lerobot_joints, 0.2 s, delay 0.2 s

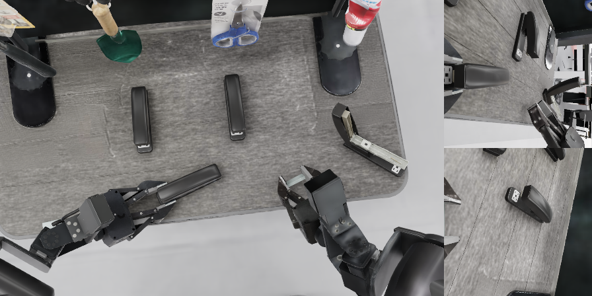R joints -11 -48 61 -102 -54 10 -30, 390 -157 37, 71 25 -66, 34 -94 0, 39. L joints -16 32 -53 -62 22 -19 -35, 392 79 19, 30 -85 -43, -94 -33 0, 29. Camera 291 -15 942, 19 -2 -98, -13 -99 0
{"right_j1.pos": -10.7, "right_j2.pos": -47.8, "right_j3.pos": 60.6, "right_j4.pos": -102.2, "right_j5.pos": -53.7, "right_j6.pos": 10.0, "right_j7.pos": -30.0, "right_grip.pos": 36, "left_j1.pos": -16.0, "left_j2.pos": 32.4, "left_j3.pos": -53.1, "left_j4.pos": -62.0, "left_j5.pos": 21.7, "left_j6.pos": -19.1, "left_j7.pos": -34.6, "left_grip.pos": 27}

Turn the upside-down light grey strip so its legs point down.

{"right_j1.pos": -2.7, "right_j2.pos": -41.9, "right_j3.pos": 61.7, "right_j4.pos": -85.9, "right_j5.pos": -38.4, "right_j6.pos": -18.7, "right_j7.pos": -24.9, "right_grip.pos": 26, "left_j1.pos": -16.0, "left_j2.pos": 32.4, "left_j3.pos": -53.1, "left_j4.pos": -62.0, "left_j5.pos": 21.7, "left_j6.pos": -19.1, "left_j7.pos": -34.6, "left_grip.pos": 0}
